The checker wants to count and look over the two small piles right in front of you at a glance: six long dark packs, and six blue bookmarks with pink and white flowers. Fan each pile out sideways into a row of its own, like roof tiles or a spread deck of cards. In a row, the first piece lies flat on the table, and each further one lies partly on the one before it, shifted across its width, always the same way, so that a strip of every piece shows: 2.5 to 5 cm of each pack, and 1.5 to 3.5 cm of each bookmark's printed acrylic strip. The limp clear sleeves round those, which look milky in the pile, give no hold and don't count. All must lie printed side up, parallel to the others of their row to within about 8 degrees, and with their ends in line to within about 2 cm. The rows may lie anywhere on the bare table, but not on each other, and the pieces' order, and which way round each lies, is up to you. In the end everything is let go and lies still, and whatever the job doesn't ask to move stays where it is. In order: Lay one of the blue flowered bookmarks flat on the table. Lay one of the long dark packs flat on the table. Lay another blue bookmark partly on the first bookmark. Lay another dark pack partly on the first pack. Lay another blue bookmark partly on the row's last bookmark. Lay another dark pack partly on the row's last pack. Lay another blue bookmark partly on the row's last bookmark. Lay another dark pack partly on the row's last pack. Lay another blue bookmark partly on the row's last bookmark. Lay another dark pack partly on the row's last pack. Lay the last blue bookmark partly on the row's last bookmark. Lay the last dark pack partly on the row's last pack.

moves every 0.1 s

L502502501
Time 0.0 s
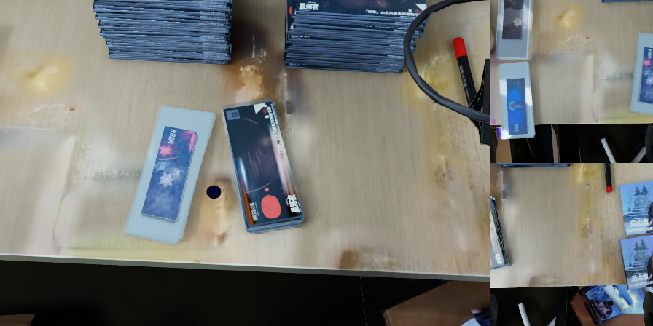C562 R571599323502591542600499496098 L435601323503587548600497498098

L504504501499500500500
L510512503497500500500
L516518505495501500500
L523526508493501500494
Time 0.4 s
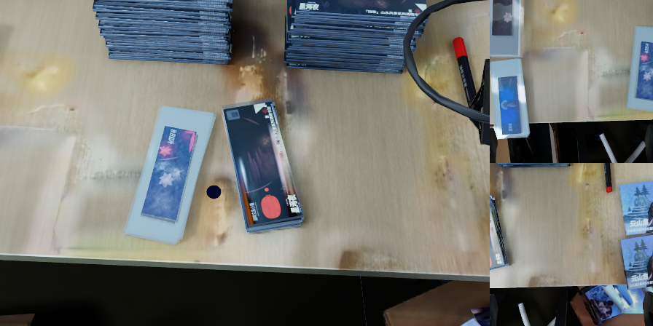C562 R571599323502591542600499496098 L437604323504589546600497496098

L525530510493500501494
L526533512492499501500
L515522509495498501500
L514521510496497501495
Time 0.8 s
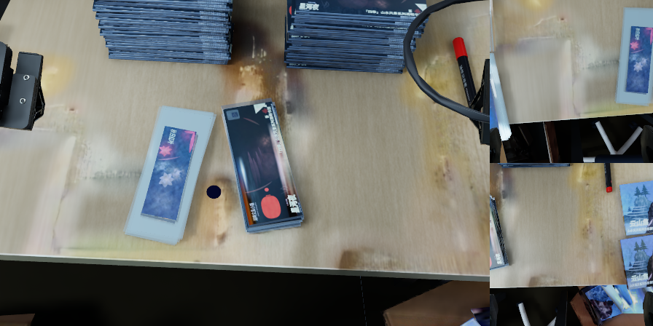C562 R571599323502591542600499496098 L447614325506593536600497492093

L517523510496498501500
L525530510493499502500
L519525509494499501500
L518525509494498501500
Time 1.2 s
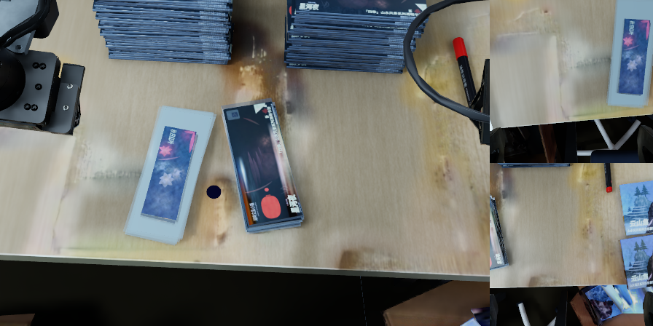C562 R571599323502591542600499496098 L455623328506595529600497491088

L519525509494498501500
L525530509493499502500
L520525507494500501500
L519526506493499501492
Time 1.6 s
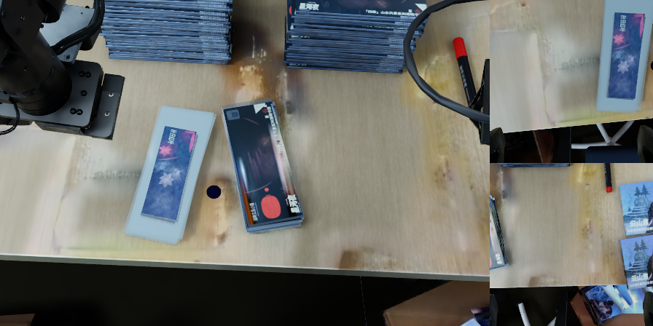C562 R571599323502591542600499496098 L462631330505597523599497490086

L520526507493499501492
L525531508492499501500
L520525506494500501500
L520523507494499501495
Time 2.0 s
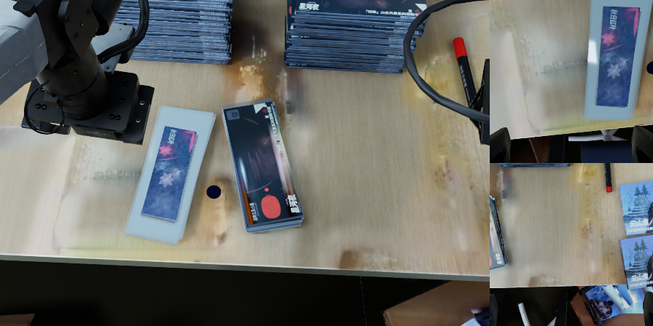C562 R571599323502591542600499496098 L468639332505599515599497489081

L522524507494499501495
L527530508491500501500
L522522507494501500500
L521519508494500500500
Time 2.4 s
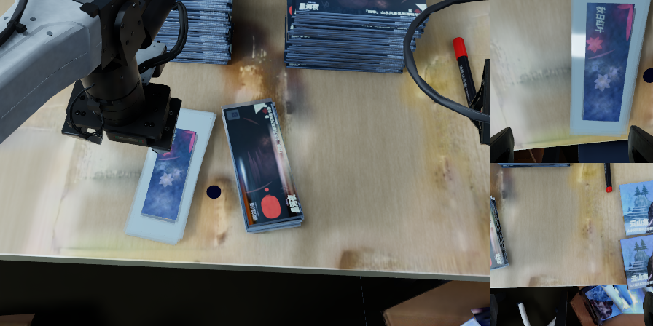C562 R571599323502591542600499496098 L476649335502600507599498488076

L521516508493500499500
L523519507491501500500
L517515501492501500500
L511513496494500500500
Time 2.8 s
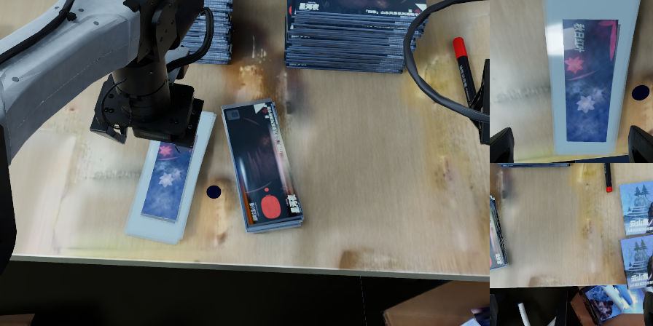C562 R571599323502591542600499496098 L481655338502600503599498486076

L508510496496499500500
L508511498
L508514498
L506514497
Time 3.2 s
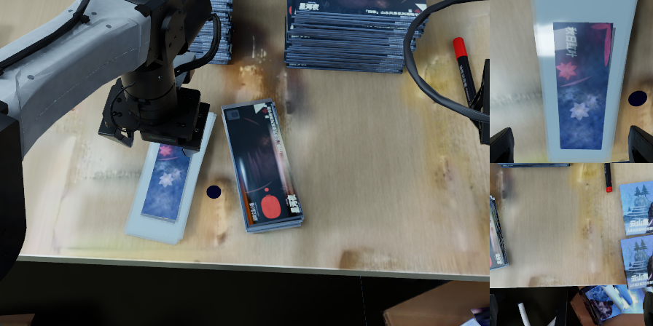C562 R571599323502591542600499496098 L483658338503600502599498487076

L504512496
L503513495
L502515493497500500500
L502516493496500500500
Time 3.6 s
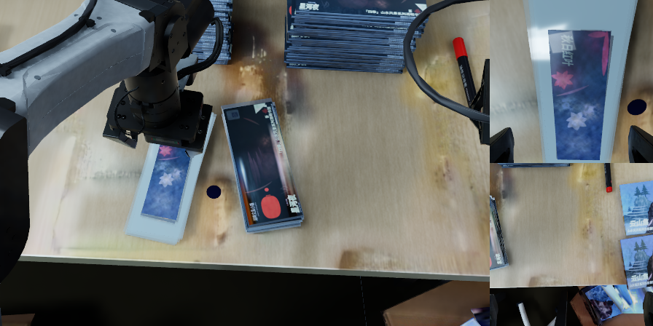C562 R571599323502591542600499496098 L484661339503600503599497487076

L501513493496500501500
L502508494497500500500
L501506494496500501500
L501505493496500501500
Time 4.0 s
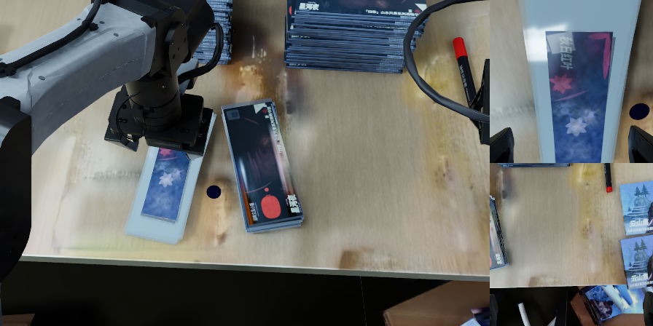C562 R571599323502591542600499496098 L484662339503600503599497487076

L501505493496500501500
L501504493496500501500
L500504493496500501500
L499502494497500501500
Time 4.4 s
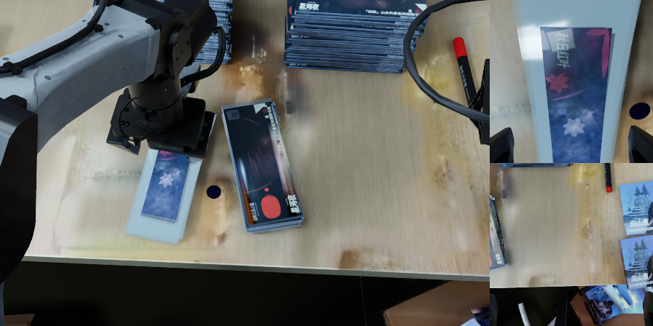C562 R571599323502591542600499496098 L485663339503600502599497487076

L499500496
L499499497
hold
hold
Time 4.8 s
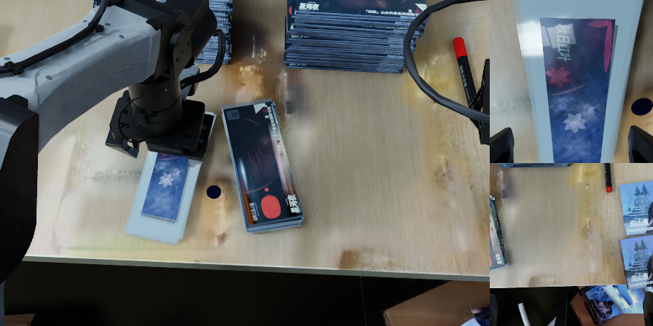C562 R571599323502591542600499496098 L484663337502600500599498487076

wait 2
L502504500
L503509500
L504513500
L503517500
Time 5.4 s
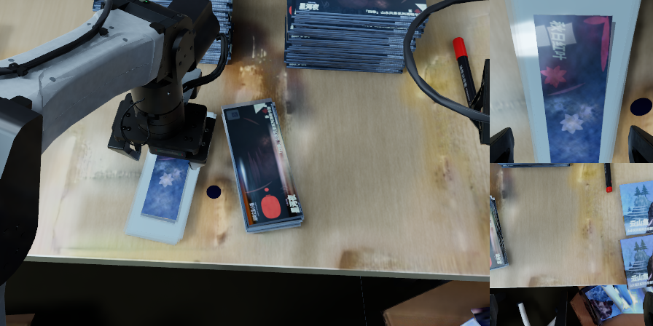C562 R571599323502591542600499496098 L485665337502600499599498487076

L503517501
L502515502
L503513503
L502512503
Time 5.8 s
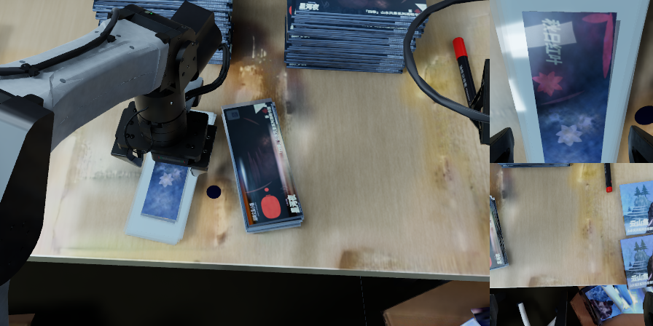C562 R571599323502591542600499496098 L485668336502600499599498487076

L502511503
L501510503
L501508503
L501508502
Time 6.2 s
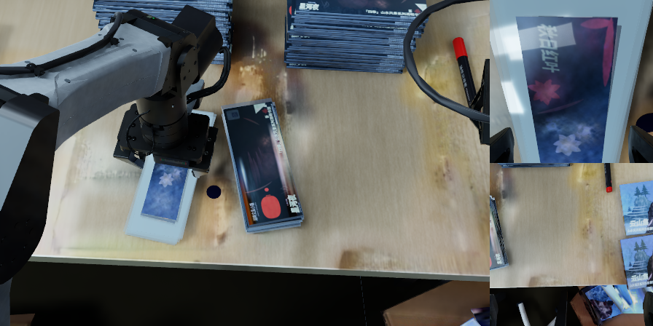C562 R571599323502591542600499496098 L486670337502600499599498487076

L500507501
L500507501
L500506501
L500505501
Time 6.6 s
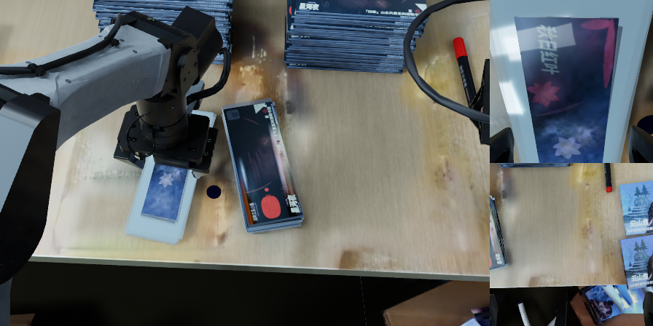C562 R571599323502591542600499496098 L486670337502600499599498487076

L500505501
L500505501
L500504501
L500503501
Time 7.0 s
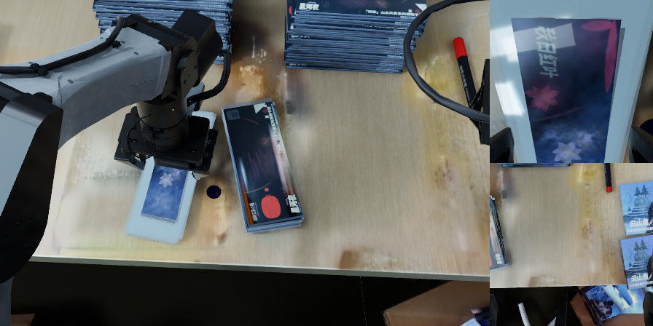C562 R571599323502591542600499496098 L486671337502600500599498487076

hold
hold
hold
hold
hold
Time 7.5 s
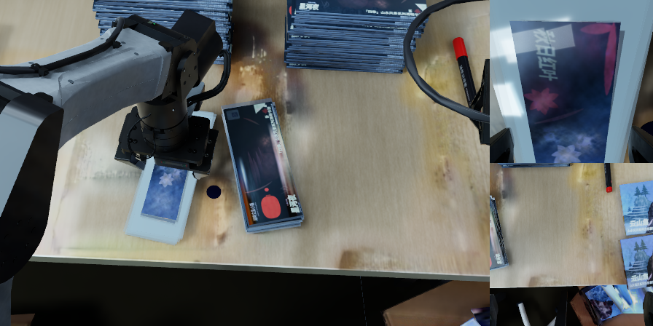C562 R571599323502591542600499496098 L486672337503600500599498487076

L500500500500500500466
L500500500500500500466
L500500500500500500483
L500500500500500500495
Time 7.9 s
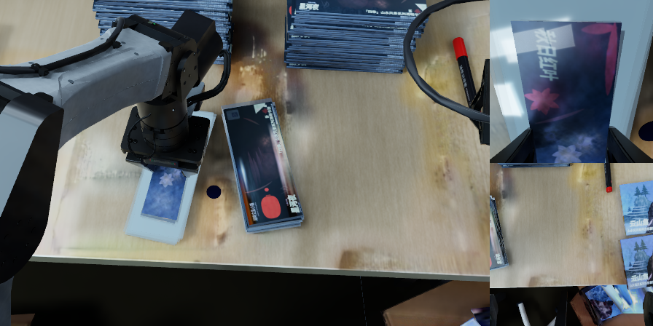C562 R571599323502591541600499496098 L486672337503600500599498487047

L500500500500500500495
L500500500500500500495
L500500500500500500505
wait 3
R498502501 L500491500
R496504502499500500500 L500482500
R491510504497499500500 L488473502
R485516507496498500500 L478464505
R487515506496499500500 L479466505
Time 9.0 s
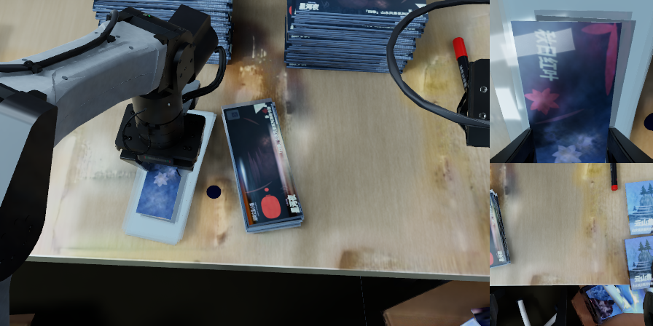C562 R568602324501592539600499499098 L483669337501600497599498488047

R485518509495500500500 L470470508
R482520511495500499500 L465476509503502498500
R477525512494499499500 L458482510503502499500
R484520509495500500500 L467485506502502499500
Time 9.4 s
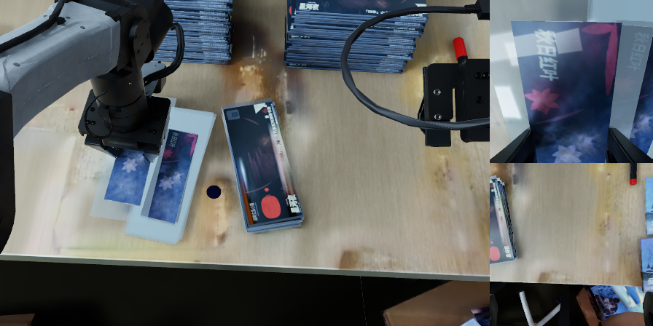C562 R561608326500594533600499503098 L472666340502600498599498490047

R484521510495501500500 L467487504502503499500
R481523512495501499500 L465487505502504499500
R473529513493499499500 L459487506503504499500
R480523511494500499500 L466486506503503499500
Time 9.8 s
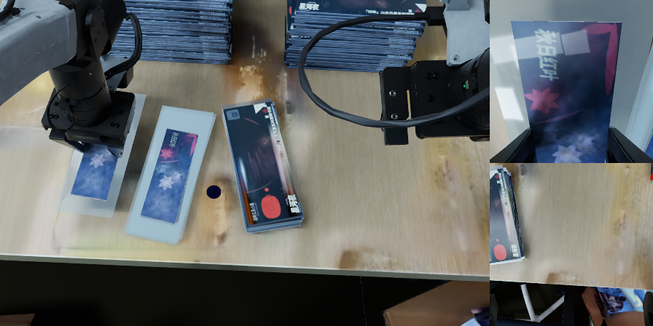C562 R554615330500596527600499506098 L460666342503600497599497490047

R481522511495501499500 L467487505503504499500
R479523511495501499500 L466487506503504500500
R473529512493499499500 L459487508503504500500
R481524509494500499500 L467487507503503500500
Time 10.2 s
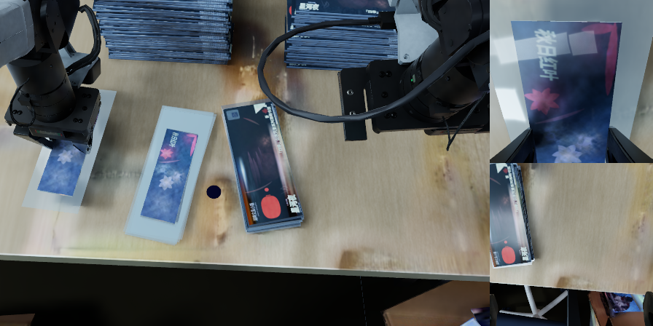C562 R546622333500598521600498509098 L449666343503600496599496490047

R481525509494500499500 L472488507504503500500
R478525509494500499500 L478490508504504500500
R472530511492498499500 L476491509504504500500
R469533513491498499500 L477494510503503500500
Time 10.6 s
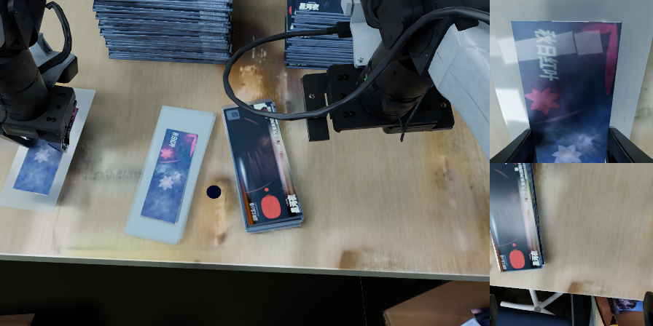C562 R539631336500599513599498512098 L442666343504600496599496489047

R469531514492498499500 L481497511504502500500
R469526515493499499500 L487500511503502500500
R468524515494498500500 L491504509503502500500
R468525514493498500500 L492507508503502500500
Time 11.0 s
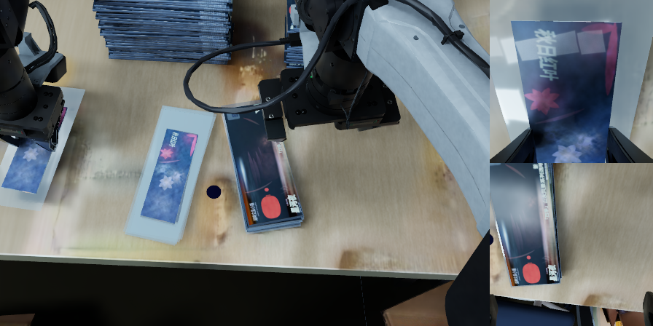C562 R530641341502600505599498515098 L439668344504600497599496488047

R471525511492498500500 L493508507503502500500
R472525510491498500500 L495510505
R474523507491498500500 L496512503
R478520504491498500500 L496510503
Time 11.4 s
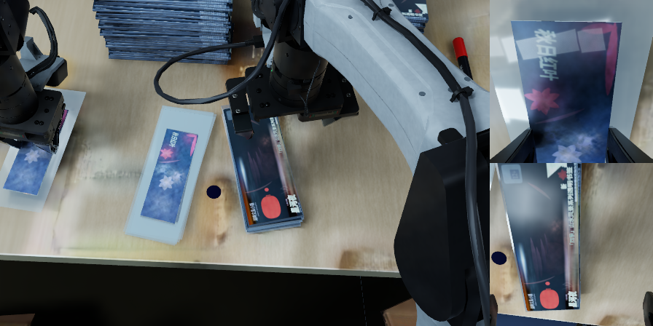C562 R522649347502600499598498519098 L438671345504600498599496487047

R483518499493499500500 L496507503
R488516496494500500500 L496504504
R491514495496500500500 L496502503
R492513497497500500500 L496502503
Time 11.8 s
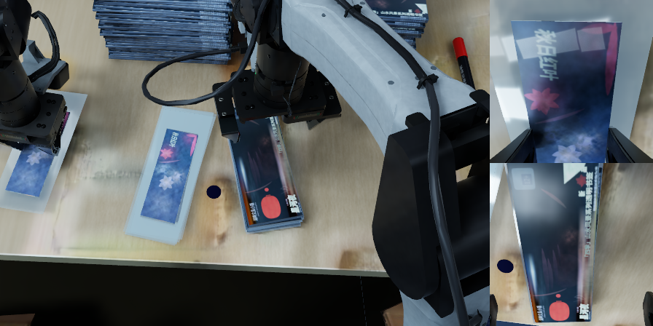C562 R517654348502600496598499520098 L438673345504600499599496487047

R493514497 L496502501
R495515495497501500500 L496502501
R496516494496501499500 L496502501
R497517493496500499500 L496502501
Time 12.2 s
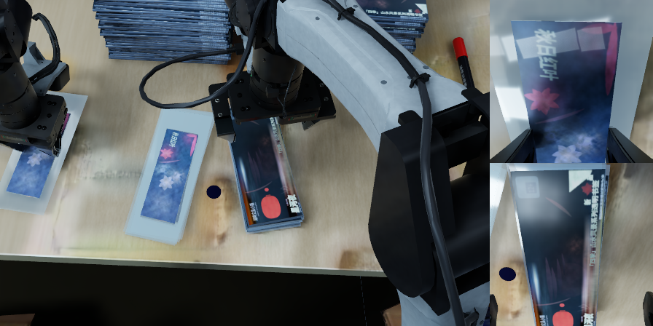C562 R516656349502600497598499520098 L438674345504600499599496487047

R497517493496500499500 L496502502
R498515492496500499500 L497501501
R498512492496500499500 L496500501
R499510492496500499500 L496500501
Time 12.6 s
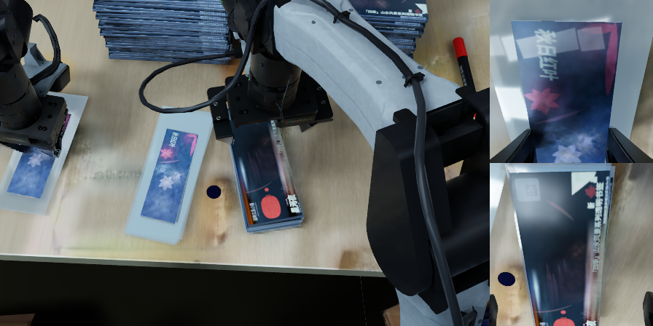C562 R516658349502600497598499520098 L438675345504600499599496487047

R499509492495500499500 L496499501
R499509491495500499500 L496499501
R499507492496500499500 L497499501
R500504493497500499500
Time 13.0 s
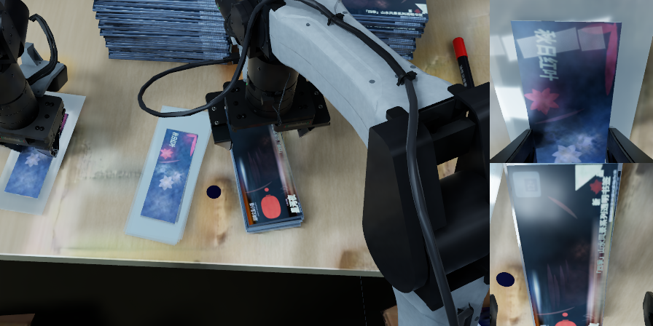C562 R515660348502600495598499520098 L437675345504600499599496486047

R501501496
R501500497
R501500498
hold
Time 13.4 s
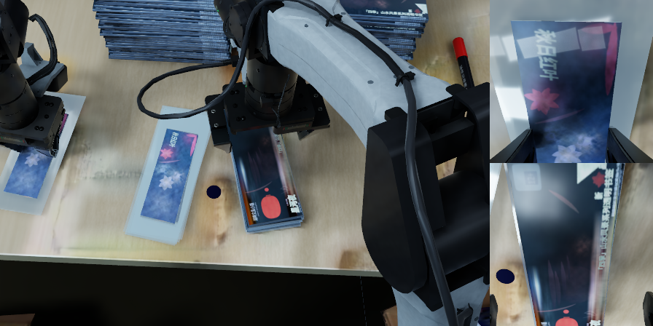C562 R515661347503600494598499520098 L437675345504600499599496486047

hold
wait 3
R500505501
R499510501
R499516501
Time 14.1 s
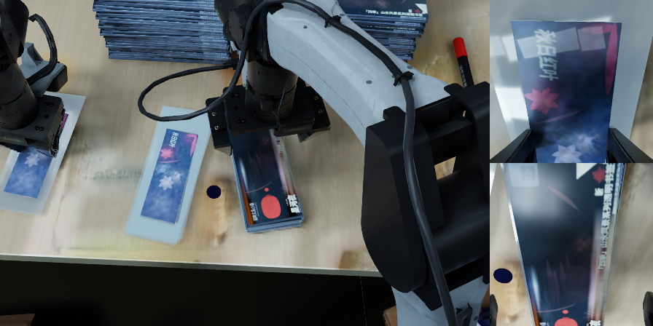C562 R516662347503600493598498520098 L437675345504600499599496486047

R498518502
R497515504
R497511505
R497509506503499502500
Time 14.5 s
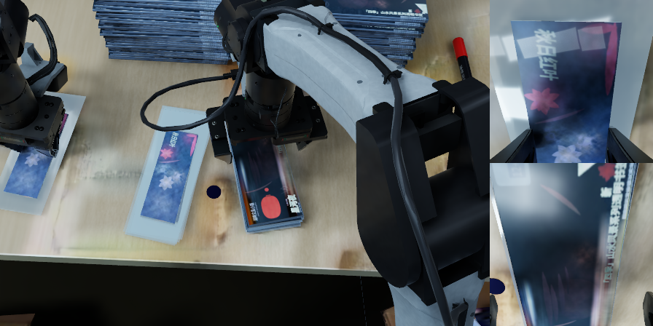C562 R516666346504600492598498520098 L437675345504600499599496486047

R497509504
R497508504
R497506504
R498505504
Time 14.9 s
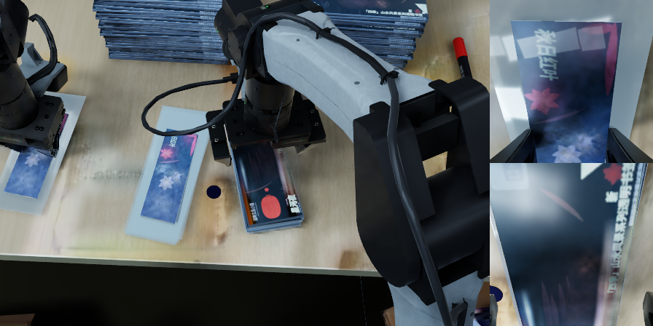C562 R515669347503600492598499520098 L437675345504600499599496486047

R498505504
R498506503
R498505503
R499503502
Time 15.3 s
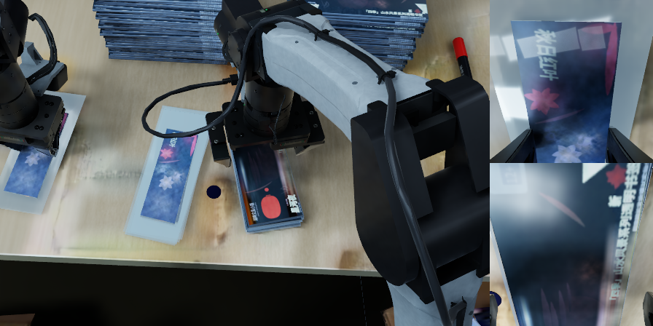C562 R515670347503600493598499520098 L437674346504600499599496486047

R499502502
R499501502
R498501502
R498501503
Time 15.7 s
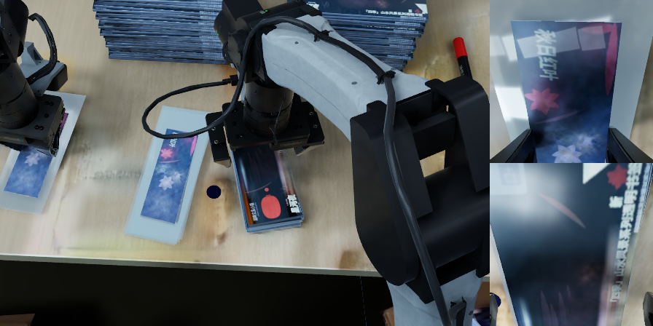C562 R515670347503600493598499520098 L437674346504600499599496486047

R499500502
hold
hold
hold
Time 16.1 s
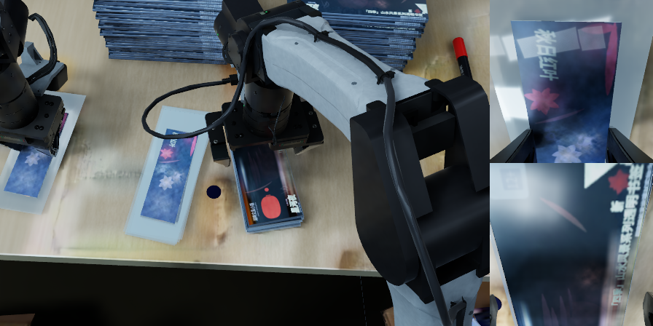C562 R515671347502600494598499520098 L437674346504600499599496486047

hold
hold
R500499500500499500471 L500500500500500500515
R500499500500499500471 L500500500500500500515
R500499500500500500484 L500500500500500500510
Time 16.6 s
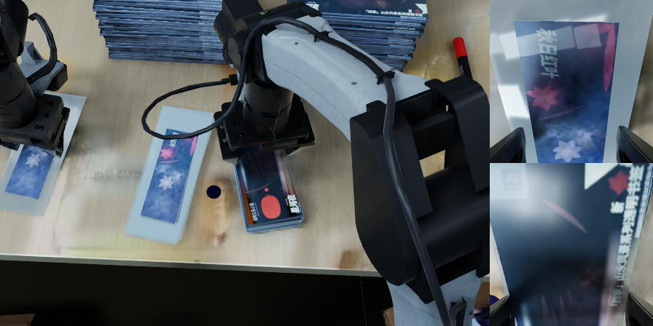C562 R515671347502600494598499521074 L437674346504600499599496486061

hold
hold
hold
R500500500500500500506
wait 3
R500491500 L500493499
R500483500 L500486499
R511473503 L504473498
R521464507501500499500 L508462497
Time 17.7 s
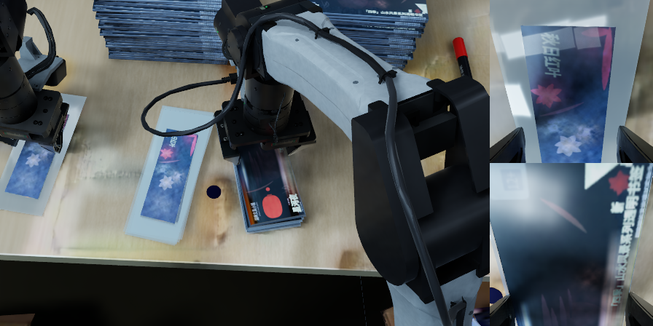C562 R516668347503600492598499521074 L437672347504600499599496486061

R534469509 L519464493
R545475511 L528470490
R550481511503500499500 L536479487
R535485507503499499500 L526487488
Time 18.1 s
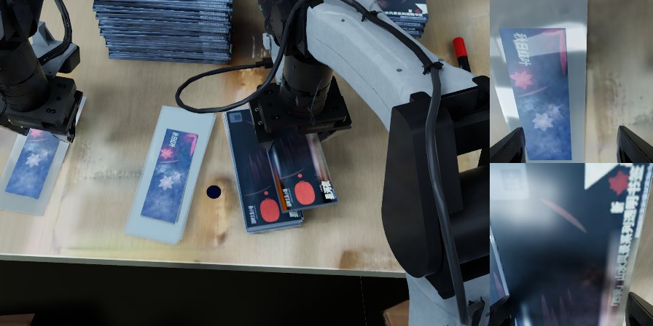C562 R528664350503600491598499519074 L445664346504600500599496484061

R534489505502498498500 L526492488
R537490507503498498500 L529493488499497501500
R545490508503498498500 L536494487500497501500
R538489507503499498500 L529494487
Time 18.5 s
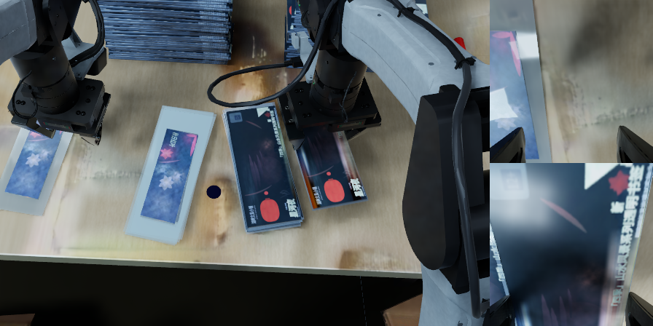C562 R538665351503599490598499520074 L454664344504600500599496484061

R538488509504499497500 L528495486499498501506
R538488510504498497500 L528496487500497501506
R544488511504498497500 L534497486500497501500
R536488510504499498500 L527497487
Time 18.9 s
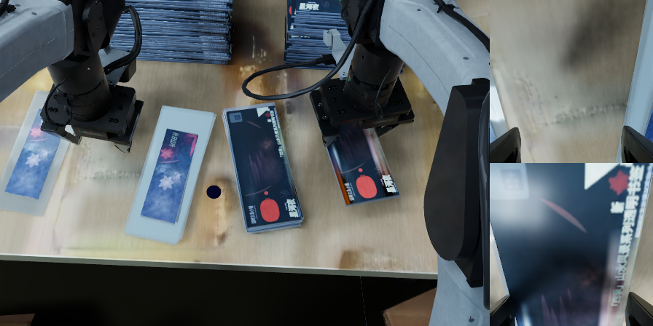C562 R549665353504599490598498520074 L464664342504600499599496484067

R539488511505499497500 L526496489
R539489513505498497500 L526496489500497501500
R544489515505498497500 L532497489500497501500
R535489515505498498500 L526497491
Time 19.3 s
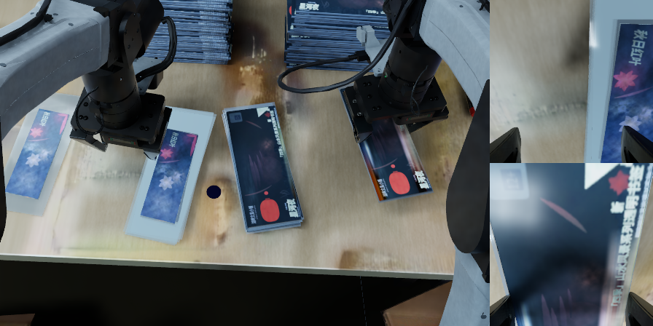C562 R560664355505600492598496520074 L474664340504600499599496485067

R538493514504499497500 L526499492
R539498513502498497500 L526501493500497501500
R535501511501498497500 L523503494500497501500
R531509509501499497500 L522510494500498501505
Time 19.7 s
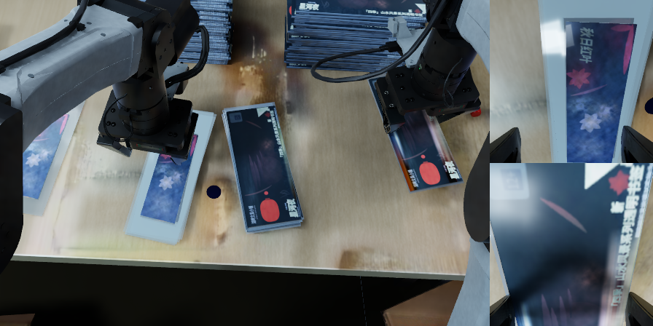C562 R569663358506600494598495520074 L481663338504600500599496486067

R526515506501499497500 L517515495499498501505
R517513506 L511515497
R512517504 L506516497
R509518502 L504515497
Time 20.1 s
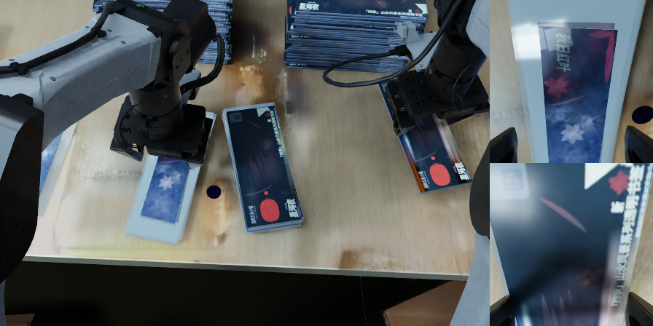C562 R573667359507600495598494521074 L485666338504600501599496487071

R508519502 L502515496
R508518502 L501516494
R509514502 L501515493
R508512501 L501513493
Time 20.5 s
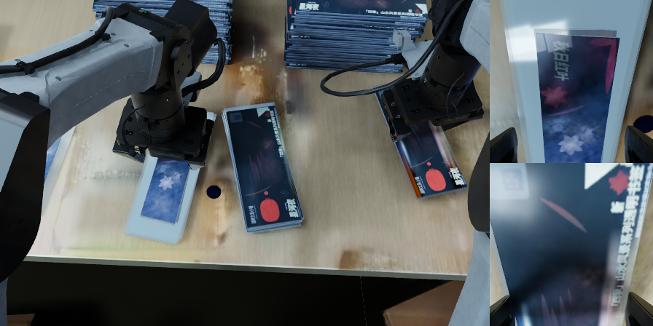C562 R573671359507600495597494522074 L485668338505600501599496487071

R508512501 L501512493
R508512501 L500512493
R508512500 L500513492498500502500
R508512500 L500513492498500502500
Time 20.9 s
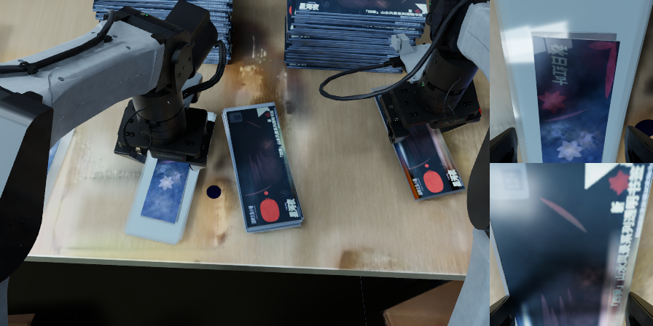C562 R573673359508600495597494522074 L485670339505600502599495488071

R508509499 L500512492498500502500
R508507500 L500510493498500502500
R508506500 L499509493498500502500
R508505500 L499509492498500502500
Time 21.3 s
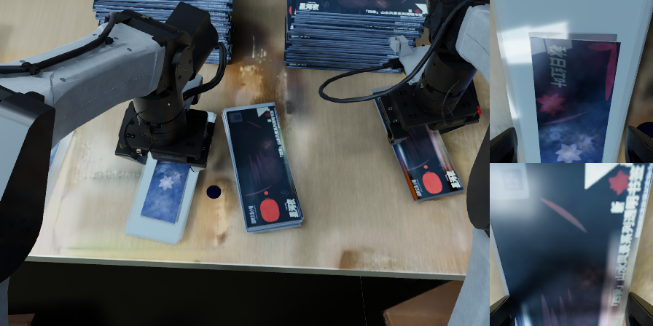C562 R574674359508600496597494522074 L486670339505600502599495488071

R508505499 L499509492497500503500
R508505499 L499508493498500502500
R507504499 L499504496
R504503499 L498501498
